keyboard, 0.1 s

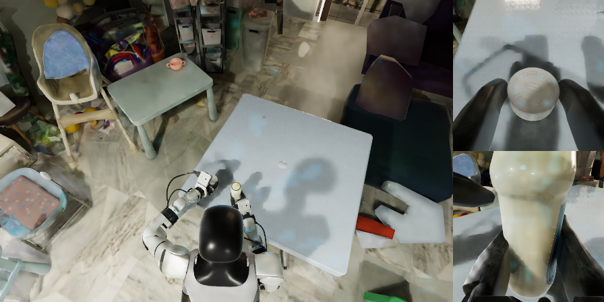R 34 1007 451, -33 2 95, 95 0 33, 35. L -66 995 513, 50 44 75, 84 -1 -55, 41. Camera 1077, 0 83 56, 100 1 0

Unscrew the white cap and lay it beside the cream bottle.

R> f3 x35 L> f10 x41
